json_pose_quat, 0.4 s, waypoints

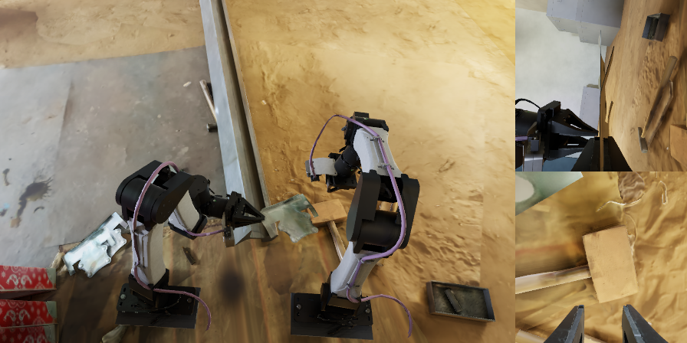R 318 -229 234, -4 22 -98, 100 6 -3, 21. L 205 -31 239, -20 -98 -1, -16 4 -99, 2. Camera -134 -44 1023, 53 3 -85, 5 -100 0
{"right": {"position": [0.318, -0.229, 0.234], "rotation": [0.089, -0.682, -0.723, -0.066], "gripper": 0.021}, "left": {"position": [0.205, -0.031, 0.239], "rotation": [0.128, -0.015, -0.711, 0.691], "gripper": 0.002}}

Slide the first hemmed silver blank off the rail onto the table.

{"right": {"position": [0.304, -0.142, 0.277], "rotation": [0.089, -0.449, -0.889, -0.019]}, "left": {"position": [0.206, -0.031, 0.238], "rotation": [0.131, -0.012, -0.713, 0.688], "gripper": 0.000}}
